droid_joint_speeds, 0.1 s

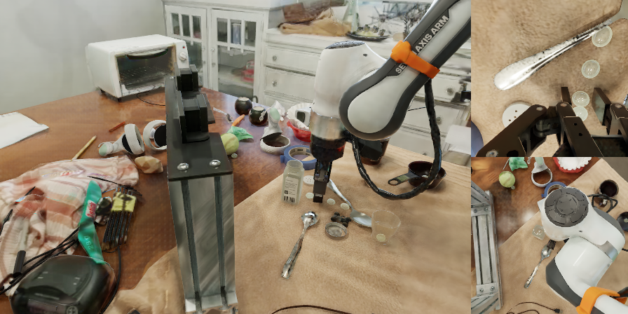R joints -10 22 3 -132 -3 153 -16, 523 -59 14, 0 0 -100, -21 98 0, 30. Camera 391 552 474, 44 -74 -51, -86 -51 0

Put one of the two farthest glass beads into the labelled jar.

[0.00, 0.01, 0.00, 0.01, 0.00, 0.01, 0.00, 1.00]
